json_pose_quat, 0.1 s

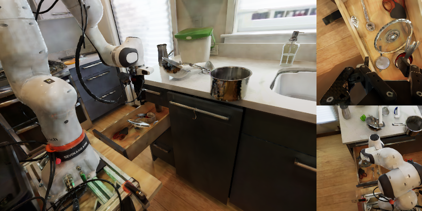R 420 70 -58, -8 3 -100, 42 91 -1, 58. Camera -87 -569 366, 62 61 -50, 64 -76 -13
{"arm": {"position": [0.420, 0.070, -0.058], "rotation": [0.044, -0.217, -0.975, -0.006], "gripper": 0.058}}

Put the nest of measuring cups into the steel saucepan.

{"arm": {"position": [0.443, 0.095, -0.089], "rotation": [0.014, -0.269, -0.963, 0.012]}}
